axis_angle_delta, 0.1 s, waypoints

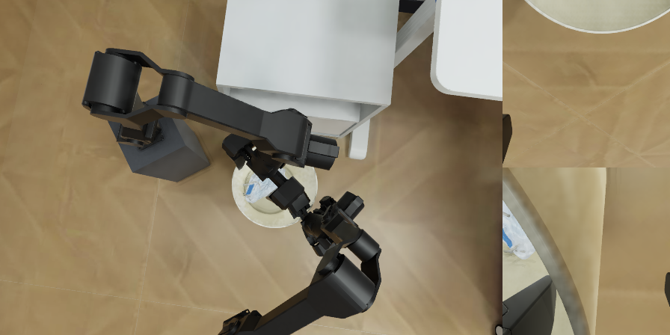R 248 -123 -210, -21 18 -96, 9 -97 -20, 50. L 175 29 35, -35 -20 -92, 28 -95 10, 86. Camera 155 -6 749, 4 9 -100, 89 -46 -1

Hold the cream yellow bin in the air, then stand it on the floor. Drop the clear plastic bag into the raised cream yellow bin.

right position: -0.1 0.0 1.5; rotation: -0.27 0.17 -0.95 0.4; gripper: 5.0
left position: -0.3 0.4 1.2; rotation: -0.43 0.85 -0.31 0.7; gripper: 8.6
